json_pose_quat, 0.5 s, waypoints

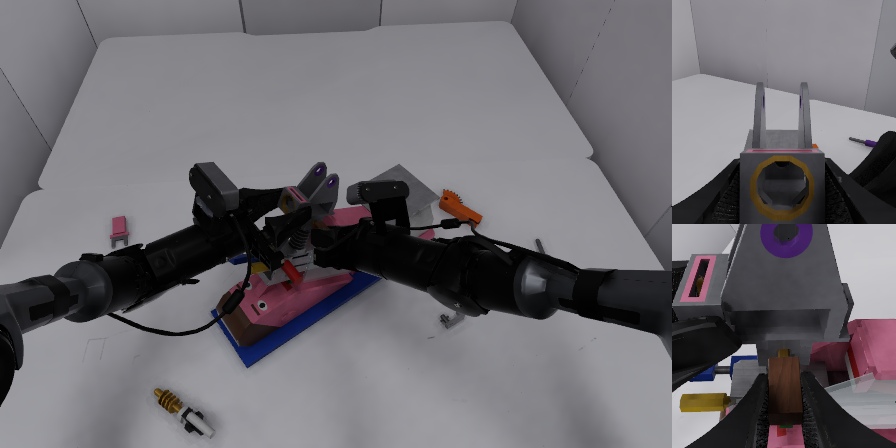R 400 20 185, 63 64 -44, 46 -77 -44, 16. L 425 59 224, 53 -84 -11, -84 -54 1, 38. Camera 7 37 688, 63 -5 -77, -8 -100 0
{"right": {"position": [0.400, 0.020, 0.185], "rotation": [0.322, -0.840, -0.114, -0.421], "gripper": 0.016}, "left": {"position": [0.425, 0.059, 0.224], "rotation": [0.322, 0.656, -0.357, 0.583], "gripper": 0.038}}

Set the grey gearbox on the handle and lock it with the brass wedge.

{"right": {"position": [0.410, 0.030, 0.200], "rotation": [0.356, -0.812, -0.115, -0.449], "gripper": 0.000}, "left": {"position": [0.418, 0.051, 0.226], "rotation": [0.333, 0.646, -0.366, 0.581], "gripper": 0.000}}
